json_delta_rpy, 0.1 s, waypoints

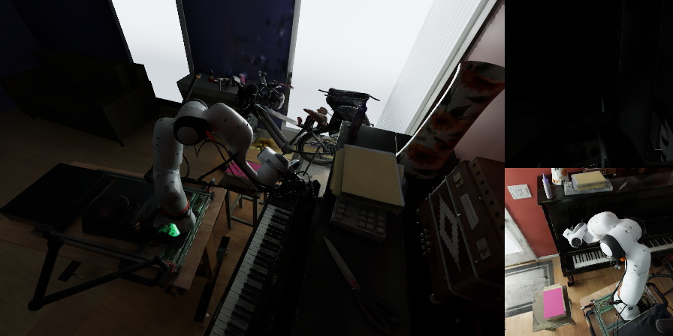R 177 -645 223, -13 -78 -61, 9 60 -79, 24. Camera -556 -518 1102, 69 17 -70, 23 -97 0

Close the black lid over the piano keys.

{"arm": {"position": {"x": 8.5, "y": 58.4, "z": 10.9}, "rotation": {"roll": -11.1, "pitch": 1.4, "yaw": 0.3}, "grip": 0.15}}
